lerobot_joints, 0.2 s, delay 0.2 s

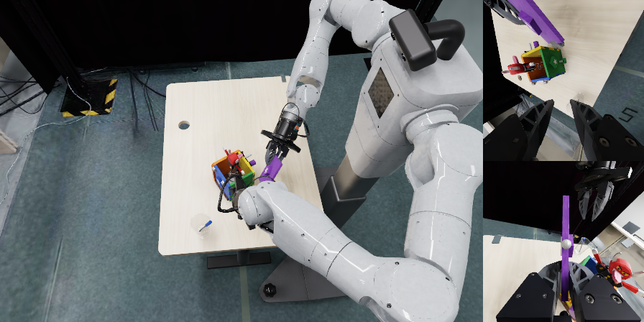R joints -67 -21 12 -127 14 5 -9, 294 -31 170, 50 74 -46, 85 -31 43, 7. L joints -4 -30 22 -110 20 -19 -41, 418 114 223, 23 -41 -88, -19 87 -45, 28. Camera 428 470 1071, -4 -50 -86, -100 9 0
{"right_j1.pos": -67.1, "right_j2.pos": -21.2, "right_j3.pos": 11.8, "right_j4.pos": -126.6, "right_j5.pos": 14.1, "right_j6.pos": 5.0, "right_j7.pos": -9.1, "right_grip.pos": 9, "left_j1.pos": -4.2, "left_j2.pos": -30.3, "left_j3.pos": 22.2, "left_j4.pos": -110.4, "left_j5.pos": 20.2, "left_j6.pos": -19.3, "left_j7.pos": -41.0, "left_grip.pos": 35}

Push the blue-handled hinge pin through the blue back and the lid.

{"right_j1.pos": -67.1, "right_j2.pos": -21.2, "right_j3.pos": 11.8, "right_j4.pos": -126.6, "right_j5.pos": 14.1, "right_j6.pos": 5.0, "right_j7.pos": -9.1, "right_grip.pos": 0, "left_j1.pos": -6.2, "left_j2.pos": -37.2, "left_j3.pos": 24.0, "left_j4.pos": -107.7, "left_j5.pos": 32.3, "left_j6.pos": -20.2, "left_j7.pos": -45.4, "left_grip.pos": 36}
